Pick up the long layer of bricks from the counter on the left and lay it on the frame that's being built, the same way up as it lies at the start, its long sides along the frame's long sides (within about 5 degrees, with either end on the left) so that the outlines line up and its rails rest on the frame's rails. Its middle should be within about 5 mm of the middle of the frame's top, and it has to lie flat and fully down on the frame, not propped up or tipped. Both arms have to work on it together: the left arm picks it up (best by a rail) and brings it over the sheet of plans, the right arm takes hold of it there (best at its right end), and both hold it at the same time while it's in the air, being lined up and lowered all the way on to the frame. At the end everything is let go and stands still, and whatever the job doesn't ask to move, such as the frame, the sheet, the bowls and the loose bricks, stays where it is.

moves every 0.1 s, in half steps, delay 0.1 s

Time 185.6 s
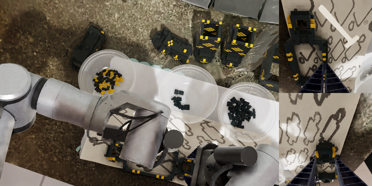C577 R529735253474596507479501402045e594663200 L505736269499600501520499598006e439657283

L498504499
L498504499
L498504499
L499504498
L499504498
L498504499
L498504499
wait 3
L499502498
hold
R500498500500498500526 L500502500500500500517
R500498500500498500526 L498500501500500500517
R502486499500500500518 L498488501500500500513
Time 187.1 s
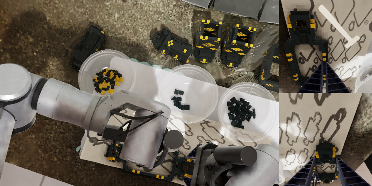C577 R529735254474596507480502402067e594663200 L505736268499600501520499598019e439657284

R504476499 L500476500
R517450501 L496452501
R528432502 L487436504
R544434507 L476426509
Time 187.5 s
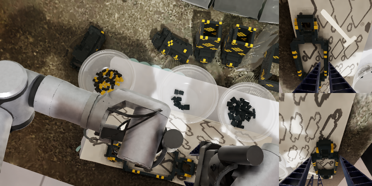C577 R531727253474596506479501402069e596659200 L503728268498600501520499598021e437654285

R552446507 L467424510
R535470504 L481452508
R513490502 L499482502
hold
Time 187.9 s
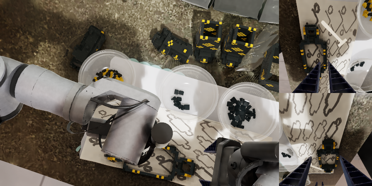C577 R538720254474596507480502402069e600652198 L498719270499600501520499598021e433649287

hold
hold
hold
hold
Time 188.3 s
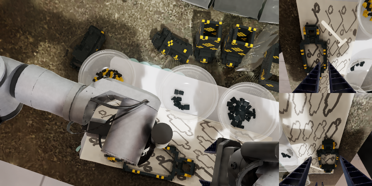C577 R538720254474596507480502402069e600652198 L499719270499600501520499598021e433649287

hold
hold
hold
hold
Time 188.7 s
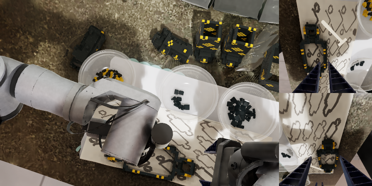C577 R538720254474596507480502402069e600652198 L499719270499600501520499598021e433649287

hold
hold
hold
hold
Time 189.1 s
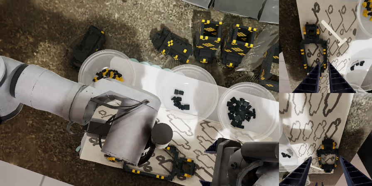C577 R538720254474596507480502402069e600652198 L499719270499600501520499598021e433649287

done
